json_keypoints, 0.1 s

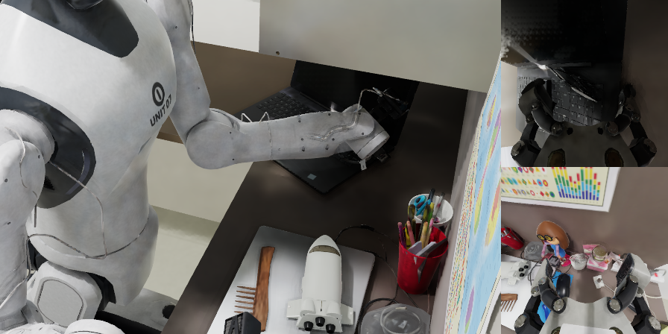R 459 -347 276, 94 25 -25, 25 -97 1, 120. L 394 549 33, -2 77 -63, 82 -35 -46, 120. Camera 536 -710 967, -26 72 -64, 94 34 0
{"right": {"points": [346.8, -376.3, 306.6, 441.2, -279.1, 275.7, 476.9, -414.7, 276.4]}, "left": {"points": [395.8, 456.6, 108.9, 450.9, 524.7, 1.0, 336.4, 574.3, 64.9]}}

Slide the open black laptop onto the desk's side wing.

{"left": {"points": [382.9, 474.4, 110.7, 435.5, 545.4, 3.4, 319.5, 590.4, 68.0]}}
